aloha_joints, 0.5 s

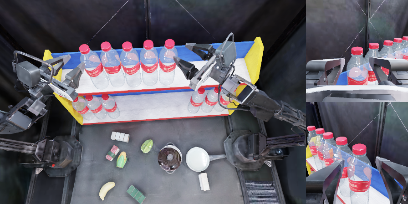R joints -15 -24 0 -55 36 49, 204 -101 559, 69 72 0, 72 -69 0, 51. L joints -1 -37 8 74 64 -57, 187 226 556, 85 -52 -1, -52 -85 -2, 51. Camera -169 -8 1038, 41 0 -91, -3 -100 -1
[-0.024, -0.647, 0.147, 1.299, 1.112, -0.994, 0.80, -0.264, -0.418, -0.008, -0.968, 0.629, 0.853, 0.81]

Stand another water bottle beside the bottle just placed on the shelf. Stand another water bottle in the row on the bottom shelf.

[0.166, -0.602, 0.129, 1.196, 0.932, -0.959, 0.81, -0.331, -0.319, -0.088, -0.911, 0.568, 0.817, 0.81]
